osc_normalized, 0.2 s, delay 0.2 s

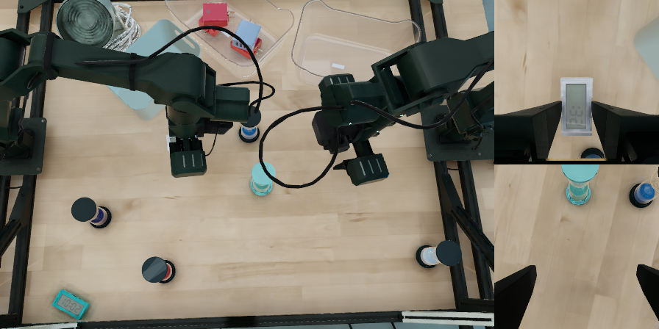R -69 -170 172, -7 33 -94, 97 23 1, 79. L -24 105 92, -4 14 -99, 99 11 -2, 33. Camera -308 -4 909, 27 -2 -96, -4 -100 1

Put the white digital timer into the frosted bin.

[0.000, 0.000, 0.000, 0.000, 0.000, 0.000, -0.99, 0.285, 0.150, 0.122, -0.027, -0.014, -0.049, 1.00]
